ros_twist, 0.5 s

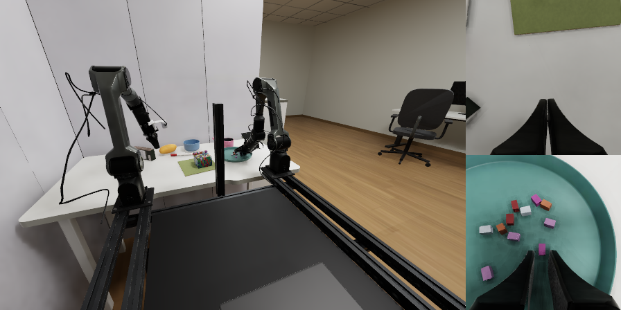R 312 -271 17, 68 7 -73, 10 -100 0, 14. L 313 218 134, -1 -26 -97, -100 -5 2, 0. Camera -613 165 442, 85 -34 -39, -37 -93 0

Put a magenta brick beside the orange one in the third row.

right_twist: {linear: {x: 0.001, y: 0.000, z: -0.008}, angular: {x: 0.00, y: 0.00, z: 0.00}}
right_gripper: {position: 0.014}
left_twist: {linear: {x: 0.000, y: 0.000, z: 0.000}, angular: {x: 0.00, y: 0.00, z: 0.00}}
left_gripper: {position: 0.000}
